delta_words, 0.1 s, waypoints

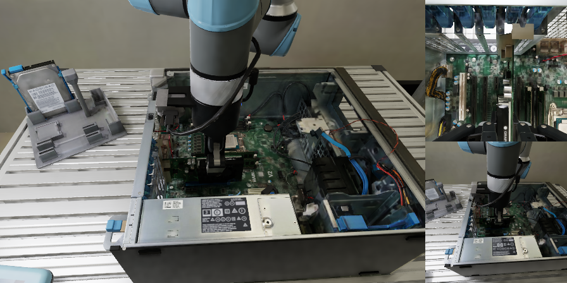R 4 391 307, -3 100 -1, -6 1 100, 21. Camera 485, 1 72 69, 100 -1 0

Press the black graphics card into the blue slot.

R down 4 close 21
